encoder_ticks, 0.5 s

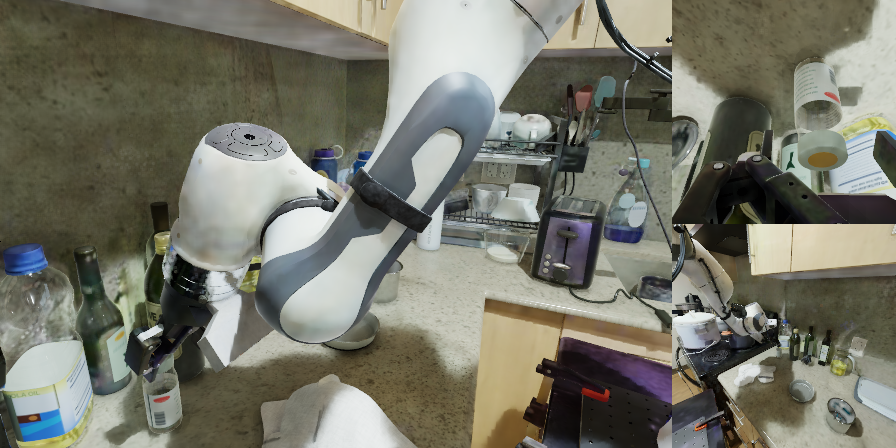R joints 54 34 -28 -116 -9 170 40, 636 299 125, 47 -2 -88, 0 100 -2, 75. Camera 214 579 471, 50 -81 -31, -85 -53 2
2662,2432,1728,731,1945,3978,2503,75

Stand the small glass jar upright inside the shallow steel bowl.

2594,2514,1783,804,1962,4000,2493,76
